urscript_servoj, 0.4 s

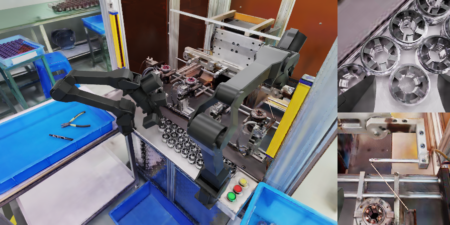R joints 0 70 74 -44 -1 -1, 355 -220 395, 76 2 -65, 2 -100 0, 86. L joints -44 23 20 -55 0 1, 109 115 180, 38 -38 -84, -71 -71 0, 43. Camera -338 -377 785, 54 54 -65, 71 -71 0
servoj([-0.0003, 1.2264, 1.2844, -0.7669, -0.0195, -0.0098]) # right
rq_move(0) # right
servoj([-0.7729, 0.4096, 0.3560, -0.9516, 0.0045, 0.0124]) # left
rq_move(129) # left

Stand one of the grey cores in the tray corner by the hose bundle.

servoj([-0.8035, 0.4075, 0.3552, -0.9516, -0.0231, -0.0199]) # left
rq_move(128) # left
